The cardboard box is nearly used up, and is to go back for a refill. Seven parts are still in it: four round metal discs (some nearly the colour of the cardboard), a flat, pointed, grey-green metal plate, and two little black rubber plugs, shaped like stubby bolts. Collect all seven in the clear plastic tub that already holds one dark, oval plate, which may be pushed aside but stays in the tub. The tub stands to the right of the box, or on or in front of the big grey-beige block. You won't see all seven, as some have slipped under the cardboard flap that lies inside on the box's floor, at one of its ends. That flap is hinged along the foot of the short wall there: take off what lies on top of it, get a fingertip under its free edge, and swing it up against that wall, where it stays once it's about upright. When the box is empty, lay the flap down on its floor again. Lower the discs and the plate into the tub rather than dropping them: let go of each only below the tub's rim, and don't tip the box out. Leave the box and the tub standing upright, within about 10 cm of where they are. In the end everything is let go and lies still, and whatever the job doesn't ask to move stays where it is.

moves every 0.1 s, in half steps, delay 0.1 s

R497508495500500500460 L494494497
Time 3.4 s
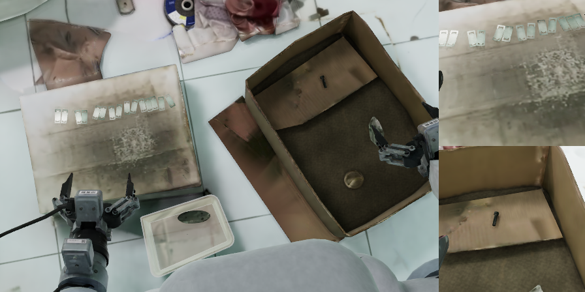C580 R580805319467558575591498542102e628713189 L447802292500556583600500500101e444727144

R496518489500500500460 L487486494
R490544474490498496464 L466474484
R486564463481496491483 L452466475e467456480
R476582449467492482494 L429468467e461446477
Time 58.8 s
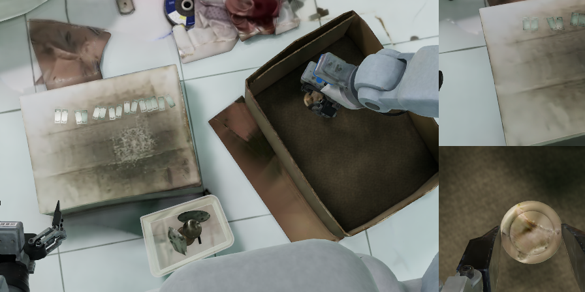C580 R548841333475596513543500590039e615696302 L418795279500556583600500500101e434710137

R432378448
R427384443500498502490
R425390438
R419418429
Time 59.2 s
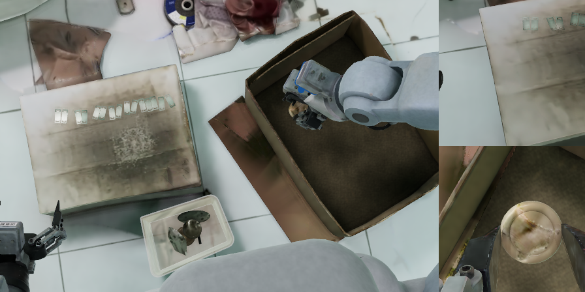C580 R535817320475596512544500590039e621688299 L418795279500556583600500500101e434710137

R419442427500498502490e468490531
R412484412e436514552
R406510411498496500490
R408538401
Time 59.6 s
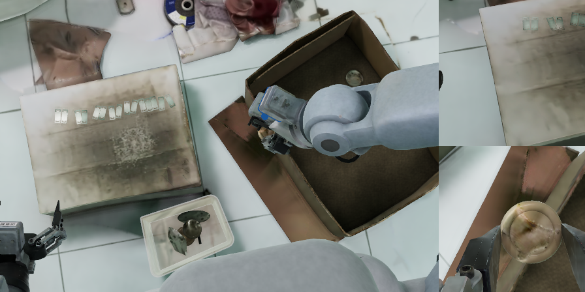C580 R518812305476596512544500590039e611690305 L418795279500556583600500500101e434710137

R405548402498496500490
R411558405e382584536
R412564410498500498490e378586523
R417566415
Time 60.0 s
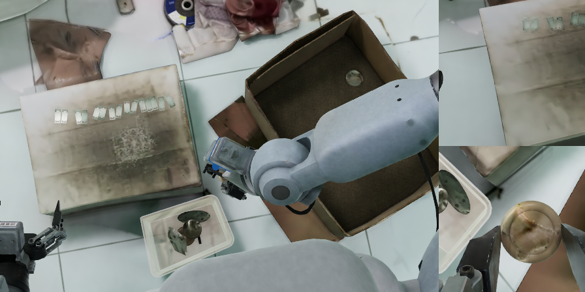C580 R500822287476596512543500590039e590706311 L418795279500556583600500500101e434710137

R416568410
R419570415
R421574419498500498490
R434578434
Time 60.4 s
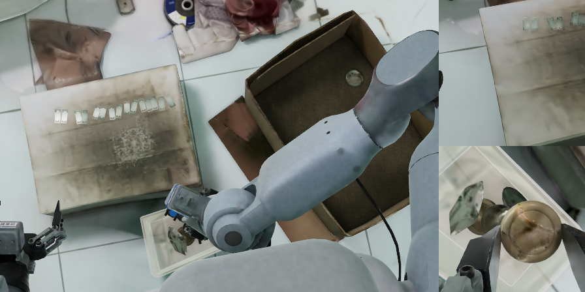C580 R484836270477597511542500591039e571724308 L418795279500556583600500500101e434710137

R446580450e458586438
R470576472e488572441
R486568477
R493546495
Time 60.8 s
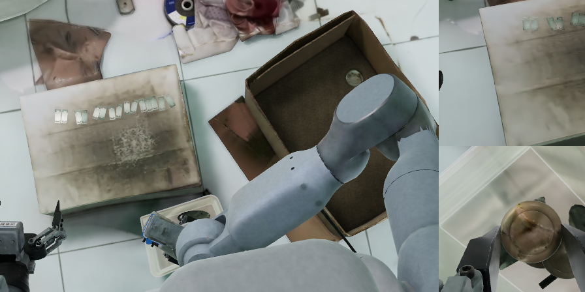C580 R476848262477597511542500591039e563737299 L418795279500556583600500500101e434710137

R498530502
R502514502e513514486
R498504500e512512488
hold
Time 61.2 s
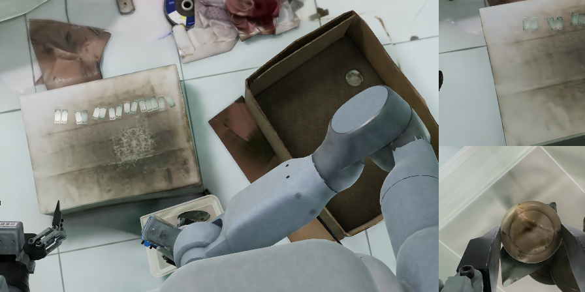C580 R475853262477597511542500591039e562740296 L418795279500556583600500500101e434710137

hold
R503502505
R503502505
hold
hold
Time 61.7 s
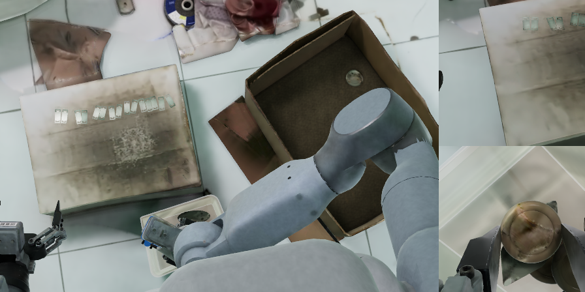C580 R475853262477597511543500590039e563741295 L418795279500556583600500500101e434710137

hold
hold
R500500500498500500518
R500500500498500500518
R500488500500500500515
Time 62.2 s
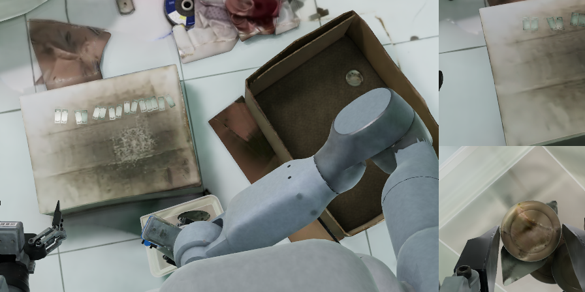C580 R475853262477597510543500591052e563740296 L418795279500556583600500500101e434710137

R502476502500500500505
R514448513500502502500e537488510
R526428525502504502500e556476518
R551418547501512504500
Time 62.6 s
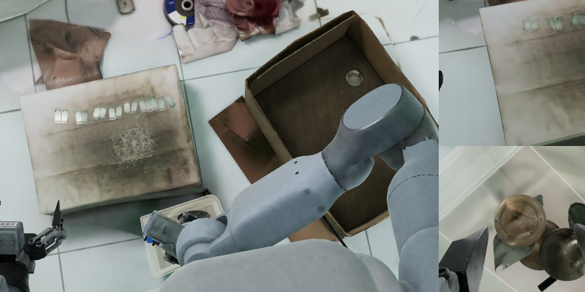C580 R478847264478597511544499590056e568738297 L418795279500556583600500500101e434710137

R563412560503516505500
R580418575505524505500
R577422570505526507500
R585428574507528507500
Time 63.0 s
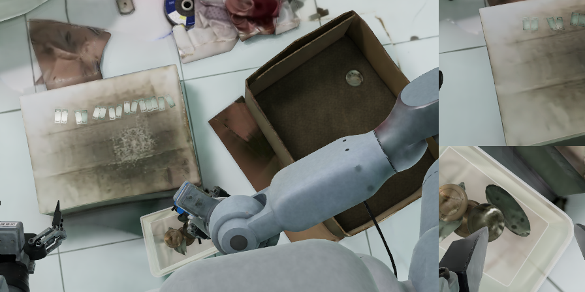C580 R495830280478596519558498581056e589728300 L418795279500556583600500500101e434710137

R584428578509530508500
R588434578509534508500
R588440580509534508500e608452454
R593458585509534508500e604456441
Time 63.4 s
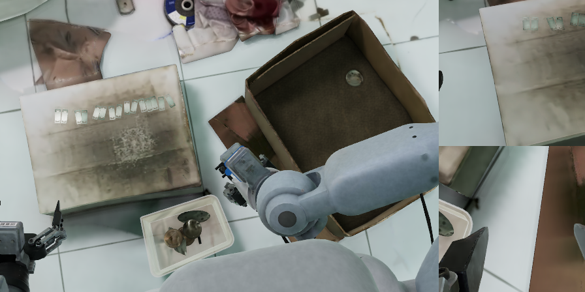C580 R514818297479593530576496565056e610716296 L418795279500556583600500500101e434710137

R595472586507536507500
R597498584507536507500
R596516588509536508500
R600540589509536506500e543490451
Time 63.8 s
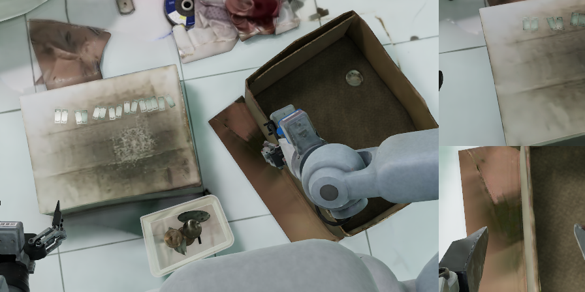C580 R530816312482590539588497547056e625709287 L418795279500556583600500500101e434710137

R601554585510534504500e530504456
R598564578508532503500
R596568580506532503500
R595570582506528503500
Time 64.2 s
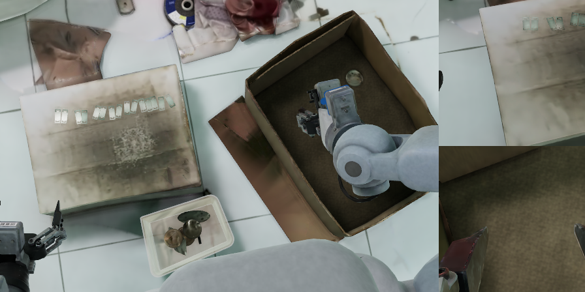C580 R551828330490587548598499522056e631709279 L418795279500556583600500500101e434710137

R595572582506524503500
R585568570504518501500e494526489
R574564564504512499500e492530490
R553558546
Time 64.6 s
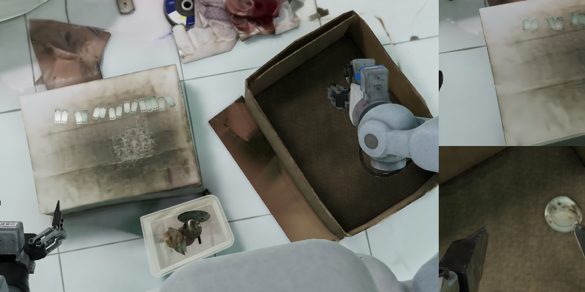C580 R566839343495585552600500510056e630712278 L418795279500556583600500500101e434710137

R541552535
R521536520
R508526510
R498514502
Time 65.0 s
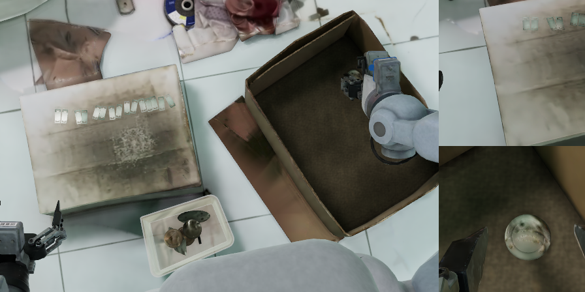C580 R574848350496585553600499508056e628716278 L418795279500556583600500500101e434710137

R494506499
R494502499
R494502499
R494502499
R492502499
R494500499
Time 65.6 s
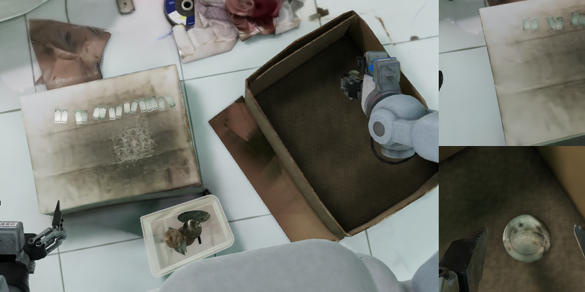C580 R574849350496585553600500508056e627717278 L418795279500556583600500500101e434710137

hold
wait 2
R500512500
R500522500
R502534498
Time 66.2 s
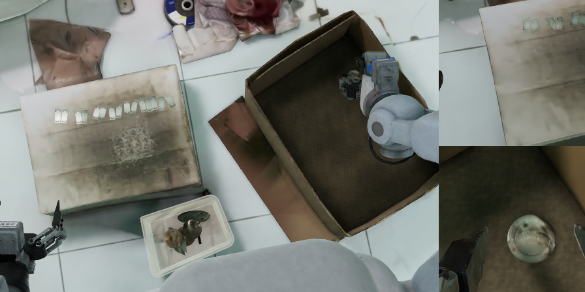C580 R573850350495585553600500508056e626717279 L418795279500556583600500500101e434710137

R504538499
R504532499
R504520499
R504510501
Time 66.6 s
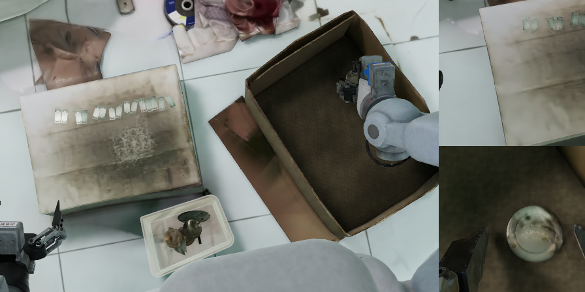C580 R573857350496585553600500508056e624721279 L418795279500556583600500500101e434710137

R502504500
hold
hold
R500502498500500500472
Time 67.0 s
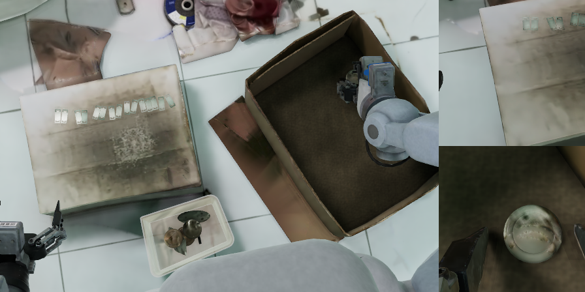C580 R573857350496585553600500508056e623722279 L418795279500556583600500500101e434710137

R500502498500500500472
R500502498498500500479
R500500500498500500492
R500500500500500500492
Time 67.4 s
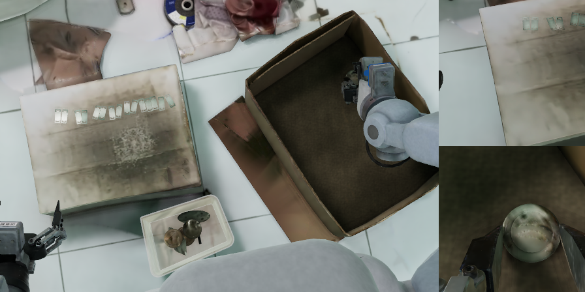C580 R573857350496585552600500508037e623722279 L418795279500556583600500500101e434710137

R500500500500500500492
R498488498
R495476495
R479448482
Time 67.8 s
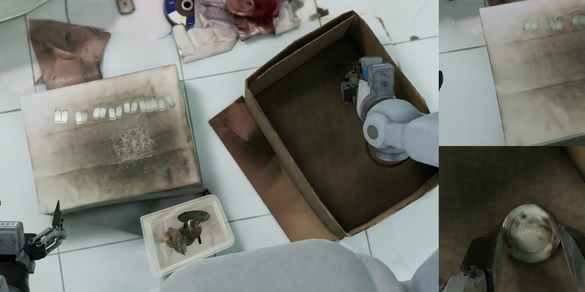C580 R573856349496585552600500508037e624721279 L418795279500556583600500500101e434710137

R465430469500498500490
R436414448496492501490
R424406434492490501490
R415400428490490500490e523474484
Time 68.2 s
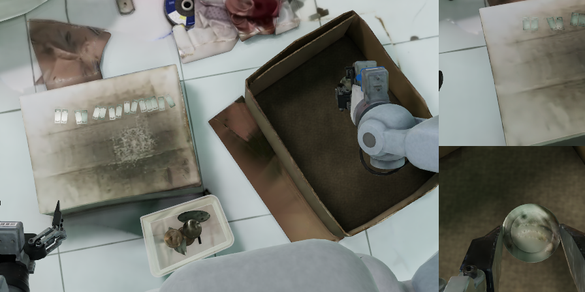C580 R565841339496587549599498511037e629715277 L418795279500556583600500500101e434710137

R413400426490488500490e517484485
R411402426490488500490
R414404424488486500490
R407408425488486500490
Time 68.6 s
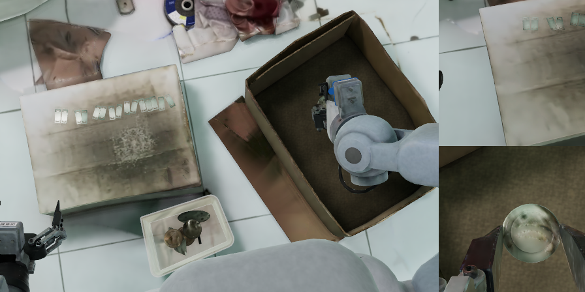C580 R551825326495591542598497518037e631712277 L418795279500556583600500500101e434710137

R406414423488486500490
R395438413486484500490
R396456411488484500490e445560527
R394492407486484500490e427578524
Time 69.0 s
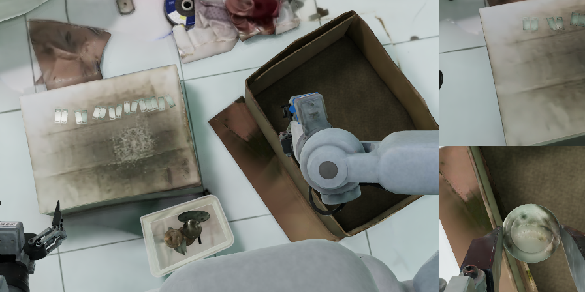C580 R531810307493595532596497529037e623718282 L418795279500556583600500500101e434710137

R397520401484484497490
R405544406487486496490
R411556407487486496490
R416568410487488496490
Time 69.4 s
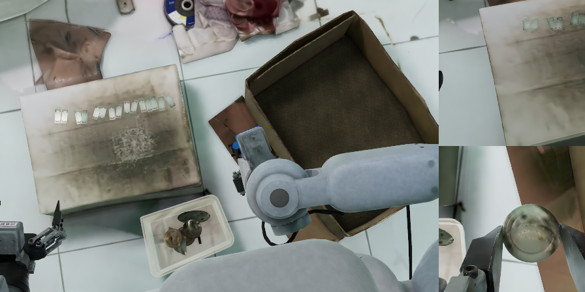C580 R511817288492597521592499539037e605733286 L418795279500556583600500500101e434710137

R418572413487488496490
R423578418489490496490
R425580420490492496490e402548489
R439584432493494495490e413540485
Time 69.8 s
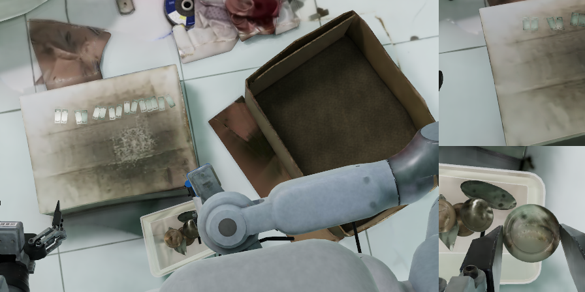C580 R495829273492599513589501545037e589744284 L418795279500556583600500500101e434710137

R451586445497496495490
R475580467
R488572478
R499550496
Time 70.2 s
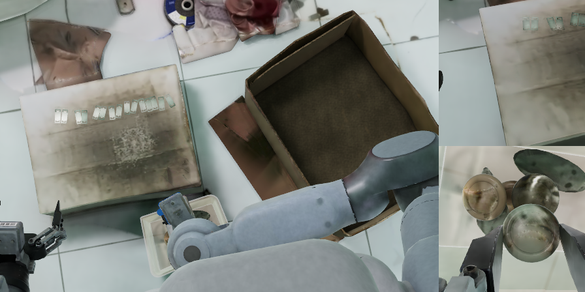C580 R486845263493599511588501547037e576751281 L418795279500556583600500500101e434710137

R502532498
R502514502
R502506500
hold
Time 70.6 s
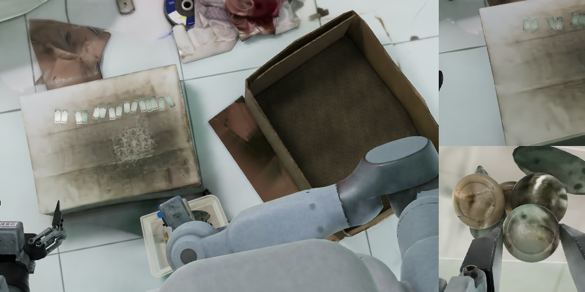C580 R486850263494599511588500547037e574752279 L418795279500556583600500500101e434710137

hold
R500500500500500500514
R500500500500500500509
R502488502500500500506
